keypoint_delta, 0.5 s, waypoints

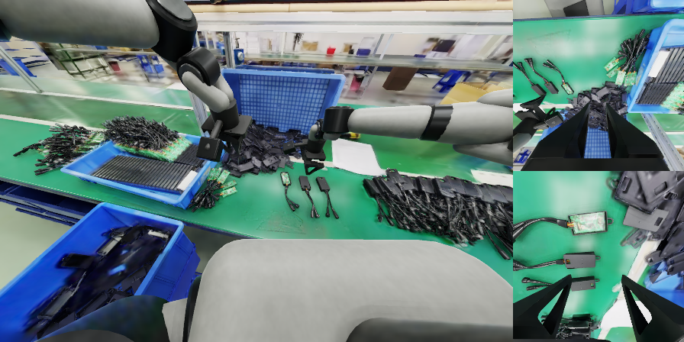R 204 399 422, 0 100 7, 4 -7 100, 78. L -62 244 319, 5 99 15, -97 0 26, 26. Base. Camera 482, 0 72 70, 100 0 0

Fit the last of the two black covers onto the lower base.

R431517565472507533506481534 L500500500495500501504500499 B500500501
